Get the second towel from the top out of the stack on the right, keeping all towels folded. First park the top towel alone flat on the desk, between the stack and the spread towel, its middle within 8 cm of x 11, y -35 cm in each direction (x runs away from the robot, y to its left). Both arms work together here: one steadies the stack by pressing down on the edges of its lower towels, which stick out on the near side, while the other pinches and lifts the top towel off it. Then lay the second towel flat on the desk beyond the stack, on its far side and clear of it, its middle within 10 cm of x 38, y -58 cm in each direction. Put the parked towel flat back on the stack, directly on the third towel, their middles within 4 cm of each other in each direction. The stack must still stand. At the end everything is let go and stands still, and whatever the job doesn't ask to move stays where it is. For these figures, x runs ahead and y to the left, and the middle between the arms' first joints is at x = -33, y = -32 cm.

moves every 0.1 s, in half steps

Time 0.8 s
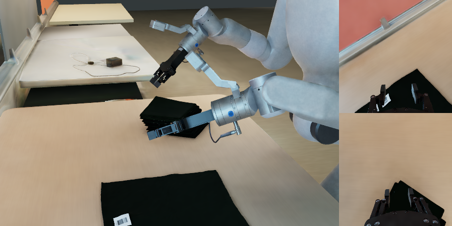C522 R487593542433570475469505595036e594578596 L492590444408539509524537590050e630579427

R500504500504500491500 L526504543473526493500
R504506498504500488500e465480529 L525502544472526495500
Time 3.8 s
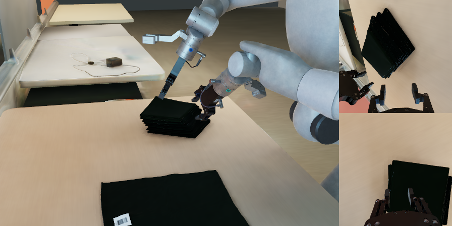C522 R494601539454589505518503598036e549532611 L522603513461568562515571432050e596560410

R496496495501510498500 L510518546489534512500
R498498496501512498500 L509516547491534513500
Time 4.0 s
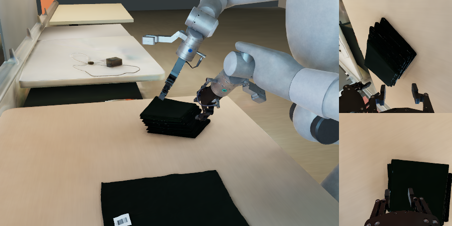C522 R494602539455589508522503598036e547529609 L523605518466568565502569428050e593560412

R495496497503512499500 L508516545494534513500
R498498496503510499500 L508516545494534513500
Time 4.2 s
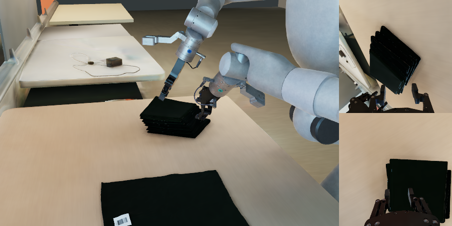C522 R495602539457590510526502597036e545526608 L524606521470568567493568427050e590560414

R495494497 L505512525496520509500
R497496498500506500500 L504508522497518508500
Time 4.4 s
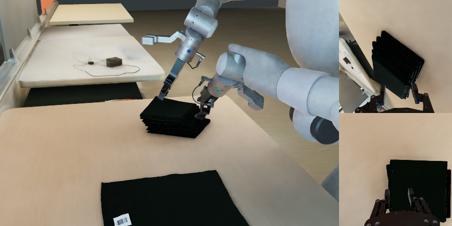C522 R494602538457589511528501596036e543524606 L525607525474568568482566427050e587560416

R500500500501508498500 L505512525496522509500
R499500497501508498500 L504510529497520508500
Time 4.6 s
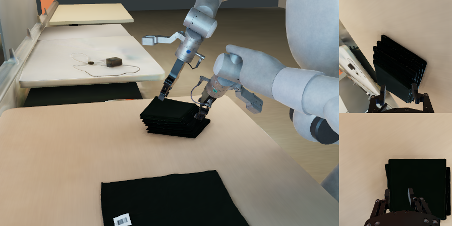C522 R495602538458590513531501595036e542523605 L525609528477568569475565428050e585559418

R498498496 L503508517498510503500
L501506513499510504500
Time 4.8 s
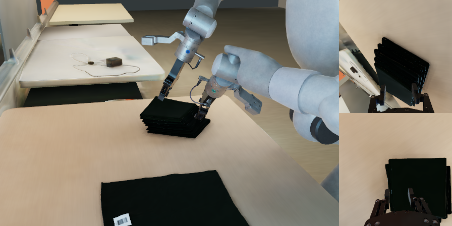C522 R494602538458590513532501595036e541522604 L526609529479568570471564429050e584559419

R500500500500504500500 L501506513498512506500
L503506514499510504500
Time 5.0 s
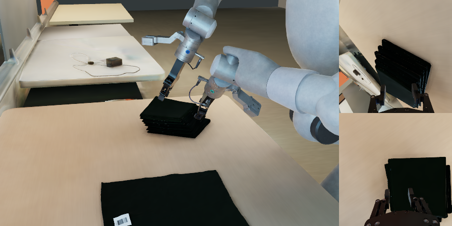C522 R495602538459590514534501594036e541522604 L526610531480568570467563430050e583559420

R498500499500504500500 L503504514499510504500
L504508512498512503500
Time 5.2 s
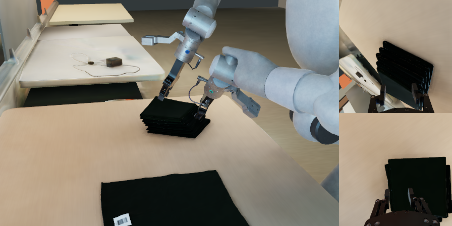C522 R494602538459590514534501594036e541521603 L526611532482568571463562431050e582559421

R501502498501504498500 L503506514499512504500
L500504510499506504500
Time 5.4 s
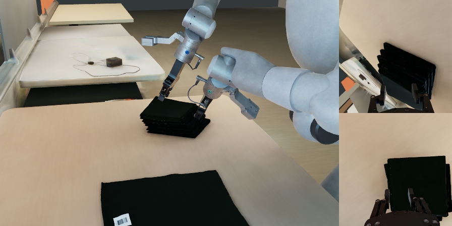C522 R495603538460590515535500594036e540521603 L526611533483568572460562432050e581559421

hold
hold
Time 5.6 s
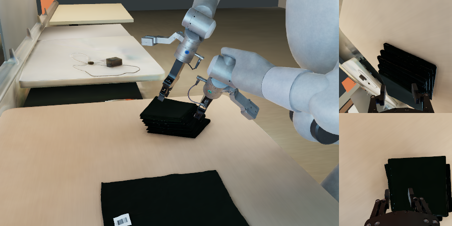C522 R495602538459590515535500594036e540521602 L526611534483568571459561432050e581559422

hold
hold
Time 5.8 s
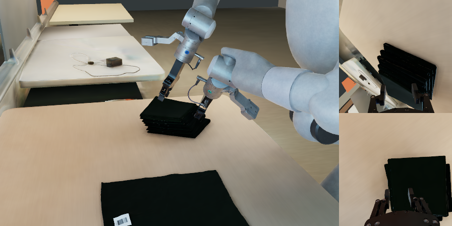C522 R495602538460590515536500593036e540521602 L526611534483568571459561432050e581559422

R497528491 L494510515499502502500
R494552484 L491518528
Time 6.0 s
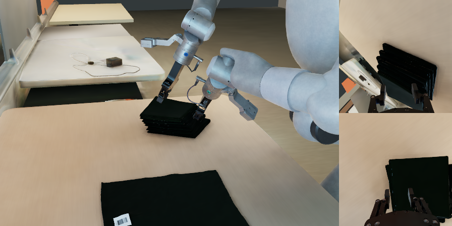C522 R494605537459590515536501593036e539522601 L526613535483568571458561432050e580559423

R499552484501502498500 L493516527
R501544488 L493518517
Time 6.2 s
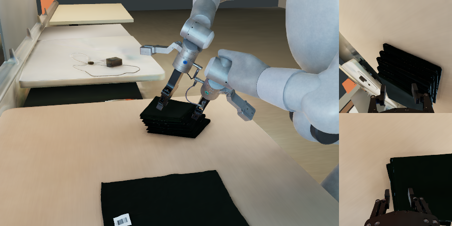C522 R493610535460590516537500593036e538524598 L525614538483568571458560432050e578560426

R500538490 L492518511
R502536494 L494516508
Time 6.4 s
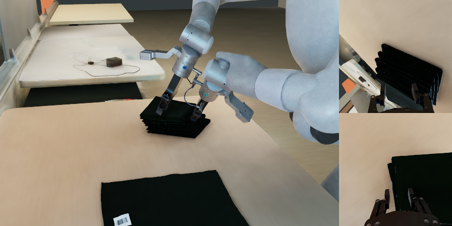C522 R493613535460590516537500593036e538526597 L524615539483568571458560432050e578560427

R501528496e505528493 L495514507
R502518497e504524498 L498510506
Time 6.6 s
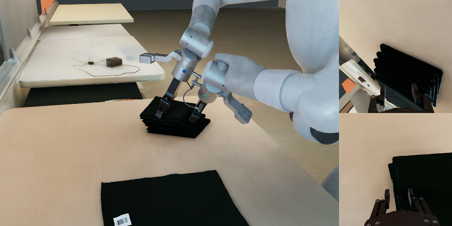C522 R493616534460590516537500593036e538528596 L523617539483568571458560432050e578560428

R504518498 L501510503
R501516498 L502512501
